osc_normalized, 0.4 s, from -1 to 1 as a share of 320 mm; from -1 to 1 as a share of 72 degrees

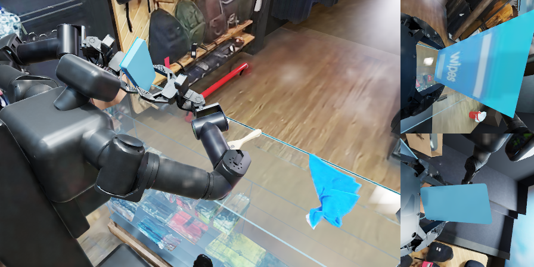R 349 118 240, -24 95 22, 92 15 37, 98. L 366 108 201, 33 -80 -49, -92 -16 -37, 100. Camera -227 -675 845, 55 47 -69, 66 -76 0

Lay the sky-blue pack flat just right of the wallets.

[0.001, 0.000, -0.002, 0.000, 0.000, 0.000, -0.11, 0.004, 0.004, 0.001, 0.000, 0.000, 0.000, 0.14]
